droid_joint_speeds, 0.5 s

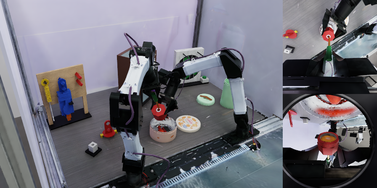R joints 41 108 81 -48 -52 106, 195 71 166, -40 69 -60, -85 -53 -4, 66. L joints -41 72 90 -77 8 -15, 170 117 277, 29 -44 -85, -51 -82 25, 19. Camera -624 606 853, 75 -40 -52, -47 -88 0

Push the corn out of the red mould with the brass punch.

[0.00, 0.00, 0.00, 0.00, 0.00, 0.00, 0.71, -0.01, 0.00, -0.01, 0.01, 0.00, 0.00, 1.00]
